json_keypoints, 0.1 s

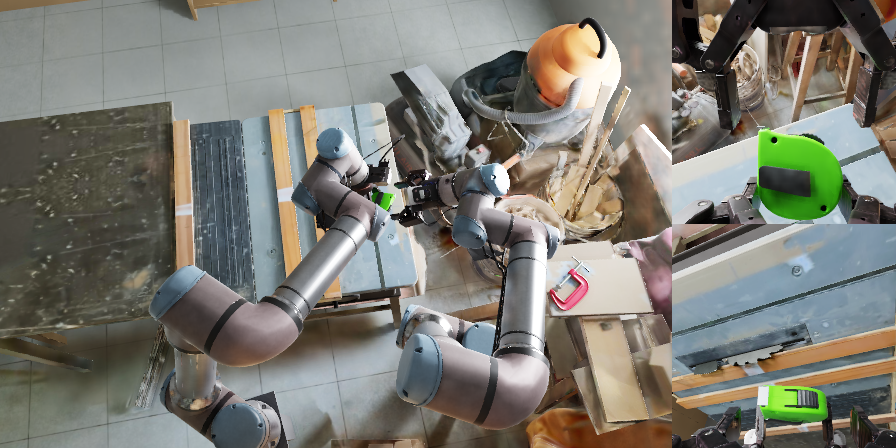R 424 -222 234, 35 60 -72, -87 50 0, 88. L 447 -180 202, -18 -32 -93, -87 50 0, 64. Camera -69 95 1512, 35 -11 -93, -30 -95 0
{"right": {"points": [382.8, -293.9, 321.0, 470.9, -249.3, 234.2, 377.7, -195.4, 234.1]}, "left": {"points": [468.7, -141.3, 313.3, 410.4, -158.7, 201.6, 483.2, -200.8, 201.9]}}

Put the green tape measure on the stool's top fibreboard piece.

{"right": {"points": [391.3, -275.8, 299.1, 480.0, -230.4, 213.4, 387.2, -176.6, 212.9]}, "left": {"points": [468.7, -141.3, 313.3, 427.9, -168.8, 201.7, 465.7, -190.7, 201.8]}}
